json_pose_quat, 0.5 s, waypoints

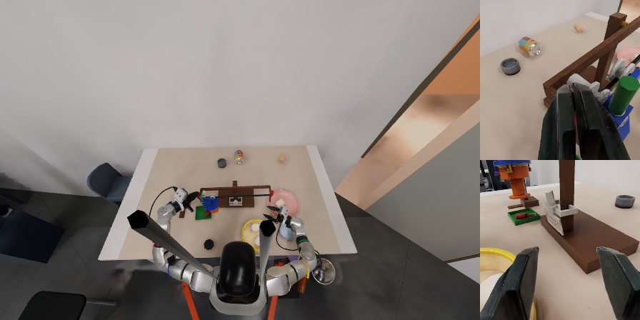R 343 -138 113, 41 91 -6, 91 -42 -2, 47. L 356 225 271, 73 -63 -24, -65 -76 0, 3. Camera -71 -6 1077, 63 2 -78, 3 -100 0
{"right": {"position": [0.343, -0.138, 0.113], "rotation": [0.379, -0.616, -0.386, -0.573], "gripper": 0.047}, "left": {"position": [0.356, 0.225, 0.271], "rotation": [0.214, 0.740, -0.274, 0.576], "gripper": 0.003}}

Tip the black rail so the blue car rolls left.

{"right": {"position": [0.340, -0.079, 0.115], "rotation": [0.368, -0.621, -0.388, -0.573], "gripper": 0.048}, "left": {"position": [0.315, 0.238, 0.281], "rotation": [0.206, 0.725, -0.284, 0.593], "gripper": 0.018}}
